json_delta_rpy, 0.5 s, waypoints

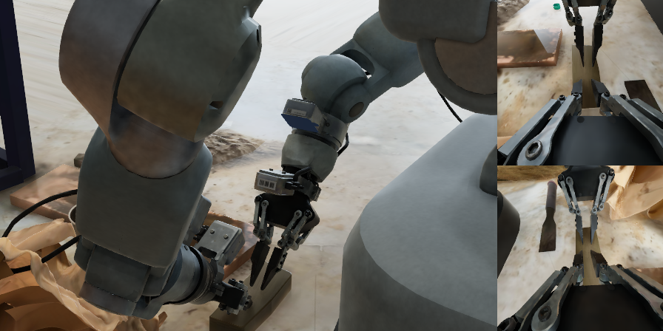R 197 114 48, -3 70 -71, 100 4 0, 16. L 199 151 36, 4 -74 -67, -100 -3 -2, 17. Camera -318 885 697, 51 -73 -46, -82 -57 0

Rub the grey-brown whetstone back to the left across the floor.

{"right": {"position": {"x": 0.3, "y": 17.2, "z": 2.0}, "rotation": {"roll": 0.4, "pitch": -0.1, "yaw": 0.1}}, "left": {"position": {"x": -7.2, "y": 31.5, "z": -10.0}, "rotation": {"roll": 2.9, "pitch": 1.1, "yaw": 0.7}}}
